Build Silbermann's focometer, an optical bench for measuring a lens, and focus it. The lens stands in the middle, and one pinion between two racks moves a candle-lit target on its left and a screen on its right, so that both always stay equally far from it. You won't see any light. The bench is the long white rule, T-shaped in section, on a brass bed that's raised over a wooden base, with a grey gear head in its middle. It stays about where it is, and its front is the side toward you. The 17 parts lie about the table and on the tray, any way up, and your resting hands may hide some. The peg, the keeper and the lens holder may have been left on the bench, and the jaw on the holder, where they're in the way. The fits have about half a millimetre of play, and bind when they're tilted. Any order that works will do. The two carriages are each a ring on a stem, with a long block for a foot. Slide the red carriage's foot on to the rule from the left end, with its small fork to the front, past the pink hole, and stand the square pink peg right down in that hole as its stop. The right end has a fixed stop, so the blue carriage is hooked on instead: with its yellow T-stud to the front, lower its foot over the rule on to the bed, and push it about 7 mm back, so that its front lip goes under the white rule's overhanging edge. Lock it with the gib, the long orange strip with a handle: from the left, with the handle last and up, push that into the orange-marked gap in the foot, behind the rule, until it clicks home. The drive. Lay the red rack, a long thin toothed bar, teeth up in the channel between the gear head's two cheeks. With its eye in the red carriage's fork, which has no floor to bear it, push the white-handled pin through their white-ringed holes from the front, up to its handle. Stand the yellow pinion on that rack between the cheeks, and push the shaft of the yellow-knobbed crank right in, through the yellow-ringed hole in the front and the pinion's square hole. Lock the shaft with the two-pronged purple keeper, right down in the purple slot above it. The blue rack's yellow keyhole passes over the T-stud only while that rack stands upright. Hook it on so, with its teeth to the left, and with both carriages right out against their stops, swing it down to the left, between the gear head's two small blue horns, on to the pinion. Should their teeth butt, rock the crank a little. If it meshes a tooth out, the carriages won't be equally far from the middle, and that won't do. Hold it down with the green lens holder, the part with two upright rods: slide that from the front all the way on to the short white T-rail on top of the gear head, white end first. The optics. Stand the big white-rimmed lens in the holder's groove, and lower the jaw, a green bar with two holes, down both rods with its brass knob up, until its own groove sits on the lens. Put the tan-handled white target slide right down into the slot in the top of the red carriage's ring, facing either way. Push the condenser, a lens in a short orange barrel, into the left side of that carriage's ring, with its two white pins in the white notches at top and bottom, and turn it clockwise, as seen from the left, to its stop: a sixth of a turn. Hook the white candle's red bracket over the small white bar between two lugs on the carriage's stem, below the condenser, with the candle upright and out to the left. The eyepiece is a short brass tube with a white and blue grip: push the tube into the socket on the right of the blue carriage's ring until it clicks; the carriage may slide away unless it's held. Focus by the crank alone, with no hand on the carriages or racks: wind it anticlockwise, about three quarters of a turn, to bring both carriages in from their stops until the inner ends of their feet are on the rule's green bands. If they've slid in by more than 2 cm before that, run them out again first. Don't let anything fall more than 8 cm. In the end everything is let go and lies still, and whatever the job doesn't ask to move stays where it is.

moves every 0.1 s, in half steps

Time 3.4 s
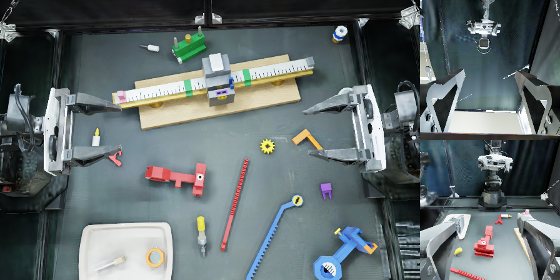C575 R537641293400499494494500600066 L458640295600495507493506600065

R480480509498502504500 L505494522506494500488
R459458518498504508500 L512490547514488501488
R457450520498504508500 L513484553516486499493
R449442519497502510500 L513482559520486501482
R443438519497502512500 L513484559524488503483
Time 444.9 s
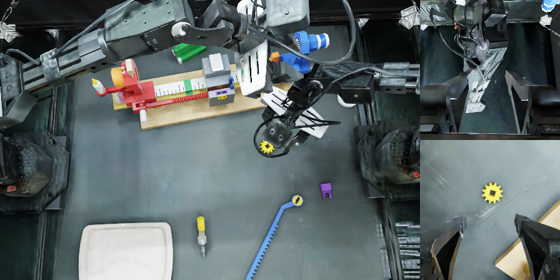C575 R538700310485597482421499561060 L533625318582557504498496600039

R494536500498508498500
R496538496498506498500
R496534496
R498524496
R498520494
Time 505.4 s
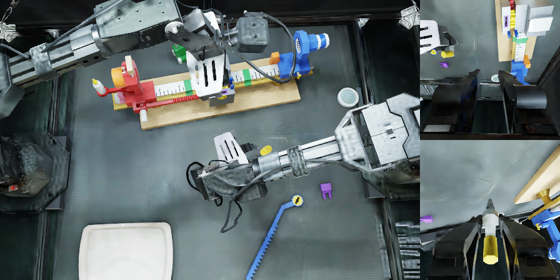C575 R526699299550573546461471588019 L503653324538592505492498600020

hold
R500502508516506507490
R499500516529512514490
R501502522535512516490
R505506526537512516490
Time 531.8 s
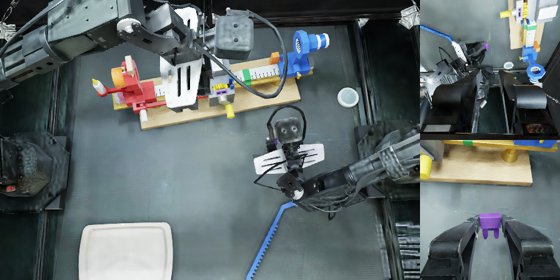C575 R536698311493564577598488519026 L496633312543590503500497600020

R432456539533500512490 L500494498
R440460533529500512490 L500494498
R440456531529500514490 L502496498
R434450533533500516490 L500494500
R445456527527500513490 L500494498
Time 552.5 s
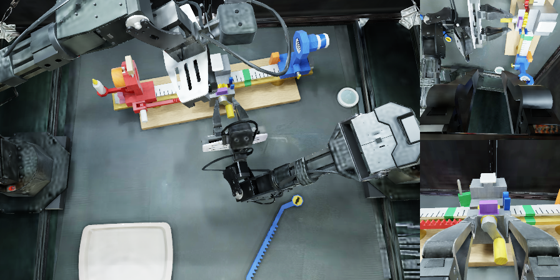C575 R505691329482507598598503518033 L497635314541591504479505598029

R538494460474514503500 L504518534486458505506
R544502470466516502500 L502522534484458505508
R545508472460518502500 L502522534484458505506
R546510468458518502500 L500524536486458505508
R544512462458516502500 L502524534486458505506
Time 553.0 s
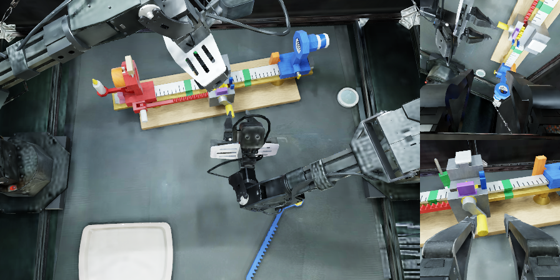C575 R513693322494533594600507504033 L498639320537593505449516584042

R542512456458514502500 L500524534486458505508
R540512452456514502500 L500522536486456505506
R539508446456512504500 L500524536488456505508
R539508442456512504500 L500524538488458505506
R537510436456510504500 L498524538488458505508
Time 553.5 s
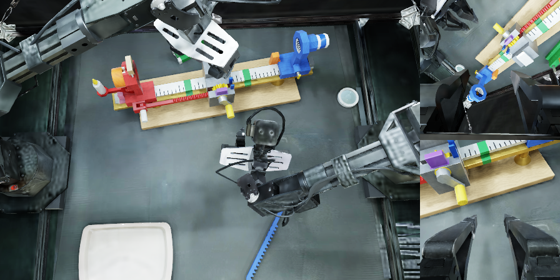C575 R521697311502562579599508491033 L498642325533594506424523561054

R535514434456510504500 L498524540488456505506
R536522430456510506500 L496524540488456503507
R536528426456510508500 L496524538488456503500
R536530422458510508500 L496524540488456503500
R538530422458512508500 L496526540490458505500
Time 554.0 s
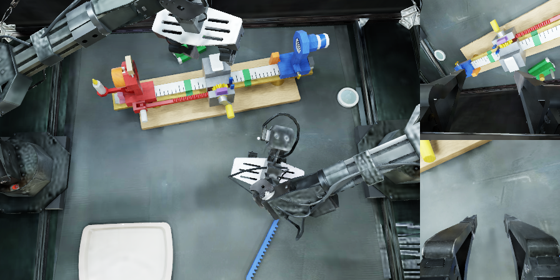C575 R527703295503584554598508481033 L498647332529595506408526530062

R529520447472508505500 L496518530494472504500
R527518445472510505500 L494516530494472504500
R529520435468514504500 L494520532490466505500
R523514449474510505500 L495516528494472504500
R525512445474512505500 L492518532494470504500
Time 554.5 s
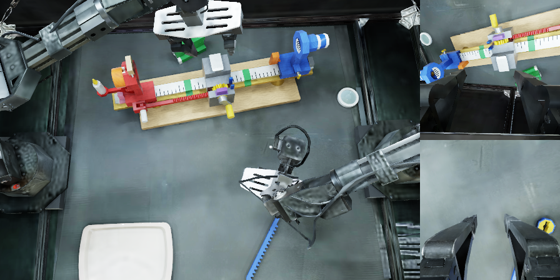C575 R532707283503594535596507472033 L498649336526596506404526507062

R527512433468516506500 L492520532492464504500
R530510421462518508500 L492526538490458505500
R530508415460520508500 L490526544490456505500
R528504423464520506500 L490532542490456505500
R526502429466520504500 L488534541490456507500
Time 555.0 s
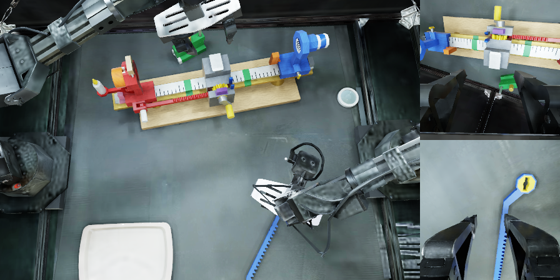C575 R536709267501600508591503458033 L497654343522597506406523474062

R521500447474516503500 L488542539492454508500
R516498463482512503500 L488546539492456508500
R511500481490506501500 L486544539492456506500
R508500490 L486548537490456507500
R506500494 L484550539490454507500
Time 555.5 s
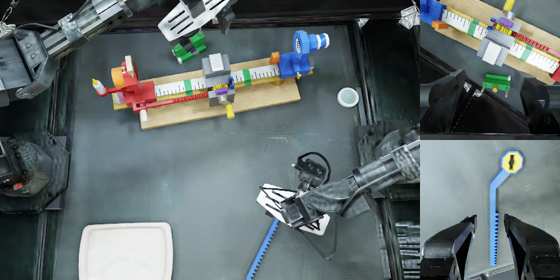C575 R538708262499600499588500452033 L497661350518598506420518442062

R508500496 L484550539492454508500
R508500498 L484548539492456506500
R506500498 L482548539492456508500
R506502498 L480548539492456508500
R504500498 L478548537492454508500
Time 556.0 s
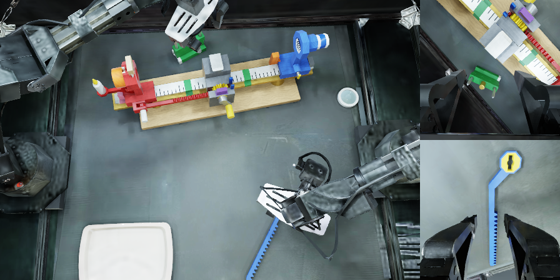C575 R538708262499600498588500452033 L495669357514599505444512418062

R504500498 L478548535492454508500
R504500498 L478548535492456508500
R504500498 L476550535494456508500
R504500496 L474548535494454508500
R504500498 L474548533494454508500
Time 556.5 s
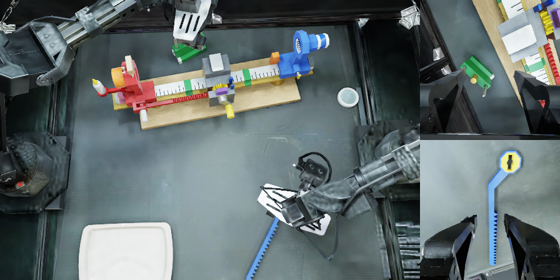C575 R538708262499600498588500452033 L493677364511599505476507403062

L472550533492456508500
R504502500 L472550533492456508500
L470550533494454508500
L468548530494454508500
L471548529494456508500
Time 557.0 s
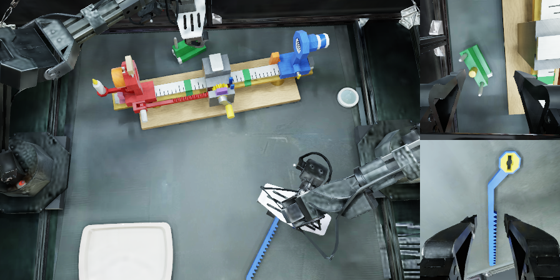C575 R539708262499600498588500452033 L489685371507600503511503401062

L467550528494456508500
L467548528494454508500
L472550531494456506500
L476550533496460506500
L484550529496470504500
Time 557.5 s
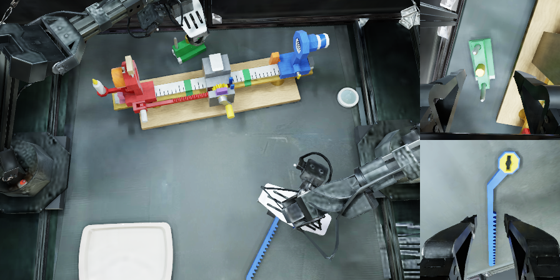C575 R539708262499600498588500452033 L485695377504600502542500409062

L491546524498480504500
L495538520498488504500
L497530516498492504500
L495516512500494502500
L493514510
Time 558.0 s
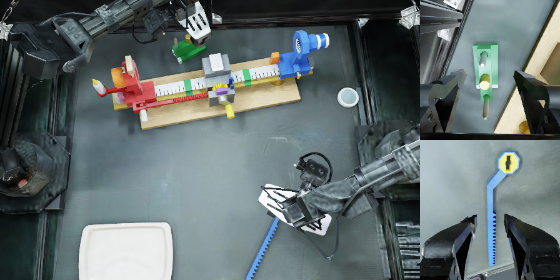C575 R539708261499600498588500452033 L486701380503600501548500412062

L495516510
L496520508
L495518510
L495514510
L492510508498496502500
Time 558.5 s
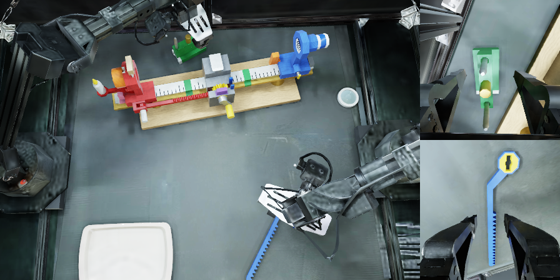C575 R539708261499600498588500452033 L487704381503600501548500412062

L490508505
L490506505
L490504503
L488504503
L488504503
L488504503
L488504503
L488504503
L488504503
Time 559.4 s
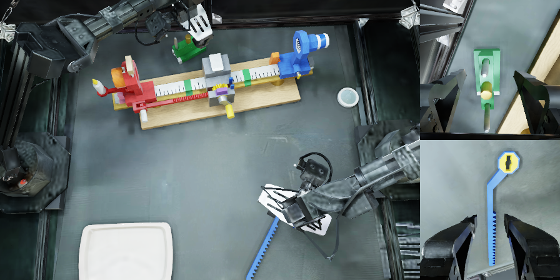C575 R539708261499600498588500452033 L486705381503600502549500413062

L490504501
L494504500
L496504498
L496504498
L496504498
L496502498
L498502498
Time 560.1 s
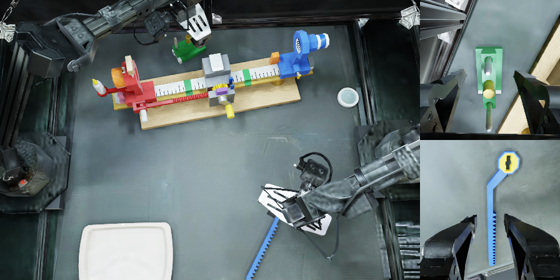C575 R539708261499600498588500452033 L485705381502600501549500413062

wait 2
R500506500
R498512502500502498500
R500518504
R502520504
R502524504
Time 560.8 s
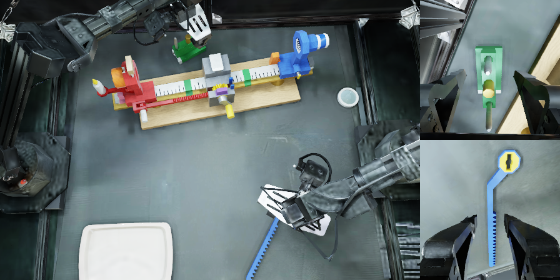C575 R539709261499600497588500452033 L485705381502600501549500413062

R502526502
R504524502
R504524502
R504524502
R504522502
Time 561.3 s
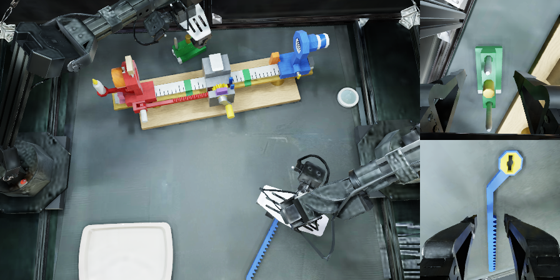C575 R538713261499600497588500452033 L485705381502600501549500413062

R504524504
R504526504
R504522502502500498500
R504522502
R504524504
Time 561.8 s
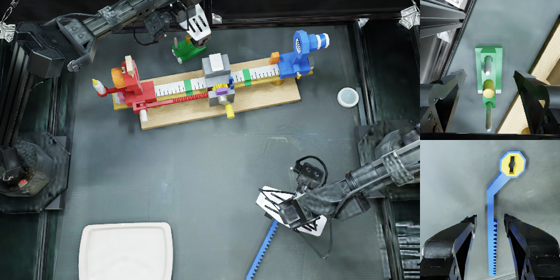C575 R538715261499600497588500452033 L485705381502600501549500413062

R504522502
R504520502
R504520502
R506520502
R504518502
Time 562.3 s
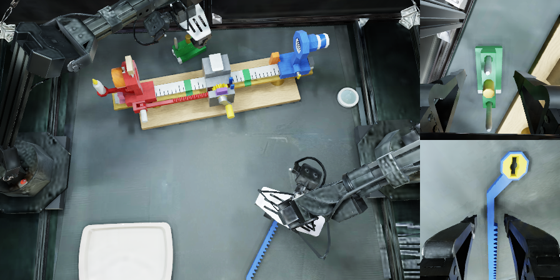C575 R538718261499600497588500452033 L485705381502600501549500413062

R504516502
R506516504
R506512504
R504510502500500500500
R504510502
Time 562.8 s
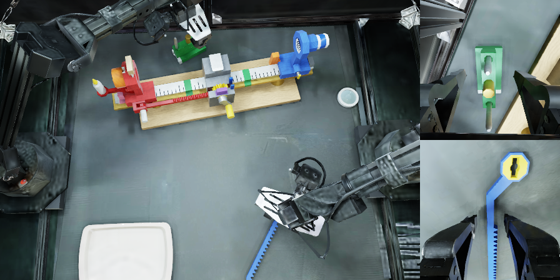C575 R538719261498600497588500452033 L485705381502600501549500413062

R504508504
R504508504
R504506502
R504506502
R502506502
R504506502
R504506502
R502506502
R502506502
R502506502
R502506502
R504506502
R504506502
R502506502
R504506502
R502504502
R502504502
R502504502
R502504500
R502506502
R500504502
R500504502
R502504500
R502506502
R500504502502500498467
R500504502502500498467
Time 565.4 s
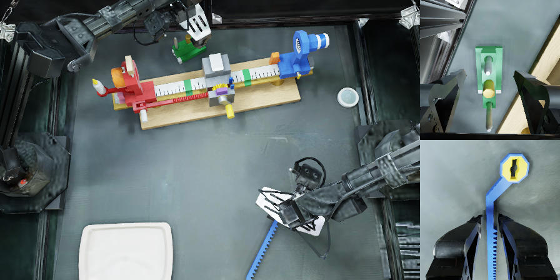C575 R539719261498600497588500452014 L485705381502600501549500413062

R502504502500500498482
R500504500500500500493
R500506500500500498493
R500504500500502498493
R500506502
R500504500
R500504500
R500504500
R500504502
R500506502
R500504500
R500504500
R500504500
R500504502
R500504502
R500504502
R500504502
R500504500
R500504500
R500504500
hold
R500504500
R494484502500500500493
R488466503500500502493
R488454509502492502493
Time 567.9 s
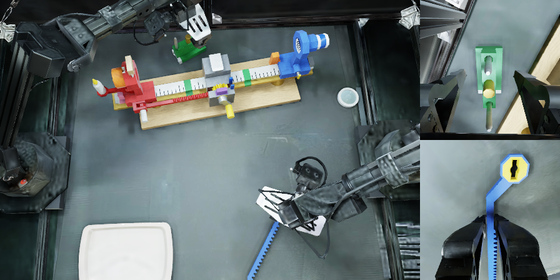C575 R539717261500600498588499452009 L485705381502600501549500413062

R489446513504486504493
R495454522508476502493
R497462528510466501493
R494468534512462499493
R494470538512460497493
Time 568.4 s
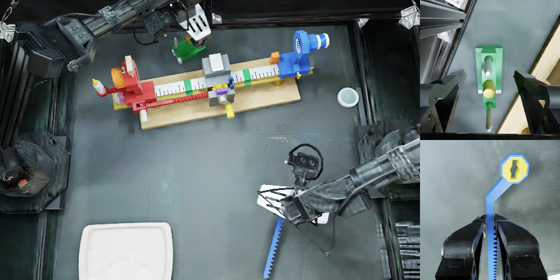C575 R541711267503600506597498474009 L485705381502600501549500413062

R494468540512460497493
R494466542514460497493
R496466542514460497493
R494466542514460495493
R494464544514462495493
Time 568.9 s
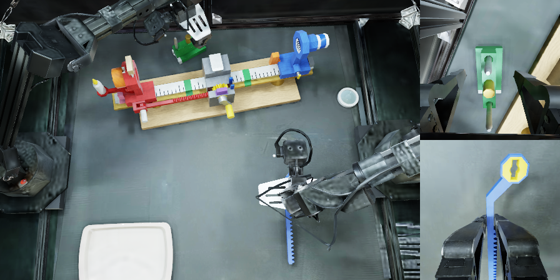C575 R542706276507598519600492506009 L485705381502600501549500413062

R494464544514462493493
R494462546514462493493
R494460546514462491493
R494458548514462491493
R494458548515464489493
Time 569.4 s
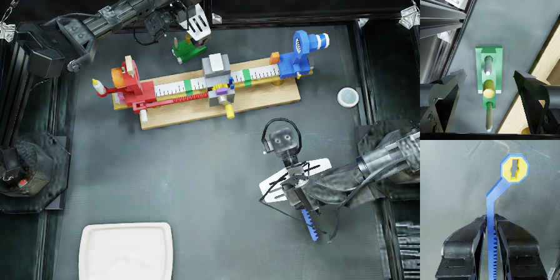C575 R544700286510594532591479535009 L485705381502600501549500413062

R494456548515464489493
R495454550515466487493
R495452550517466487493
R495450550517466485493
R497450550517466485493
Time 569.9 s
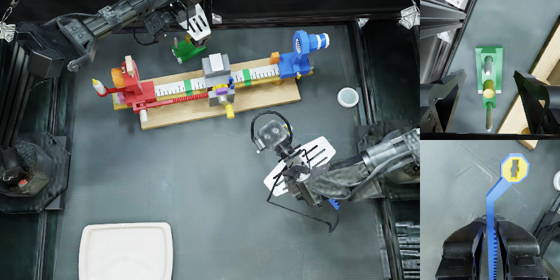C575 R545693296513588547573460555009 L485705381502600501549500413062

R497448550515468483493
R499446550517470481493
R499444550517470481493
R501442550517472479493
R499440550515472479493
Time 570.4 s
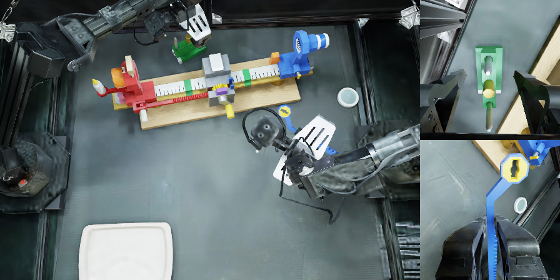C575 R547683307516578560547440565009 L485705381502600501549500413062

R501438550515474477493
R503436550517474477493
R508444548517476475493
R512452545517478473493
R512470539518478471493
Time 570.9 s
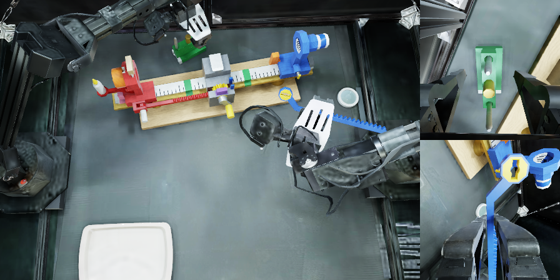C575 R550673316520566572517425564009 L485705381502600501549500413062

R512486533520478469493
R512500531520476467493
R513508529520474465493
R513510529520474467493
R513510527518476467493
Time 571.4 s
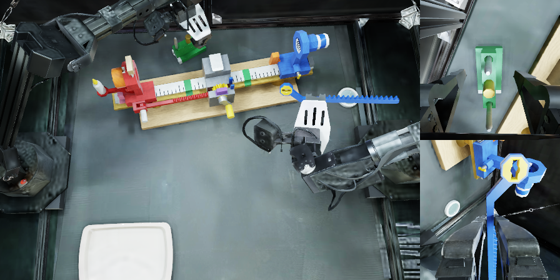C575 R553673323521551583486417554009 L485705381502600501549500413062

R511510525518476467493
R511510525518476467493
R509508522518476467493
R509506522518476465493
R507506520516476465493
